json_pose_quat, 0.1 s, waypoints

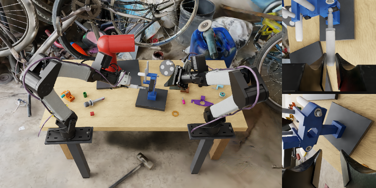R 229 -152 540, 49 68 -54, 18 -69 -70, 38. L 231 61 547, 12 -82 -55, -84 21 -50, 18. Camera -578 26 1402, 66 -3 -75, -4 -100 0
{"right": {"position": [0.229, -0.152, 0.540], "rotation": [0.393, -0.879, 0.019, -0.271], "gripper": 0.038}, "left": {"position": [0.231, 0.061, 0.547], "rotation": [0.181, 0.452, -0.756, 0.437], "gripper": 0.018}}

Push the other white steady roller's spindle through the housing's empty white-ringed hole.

{"right": {"position": [0.228, -0.152, 0.540], "rotation": [0.394, -0.876, 0.016, -0.276]}, "left": {"position": [0.230, 0.053, 0.549], "rotation": [0.183, 0.453, -0.756, 0.436], "gripper": 0.000}}
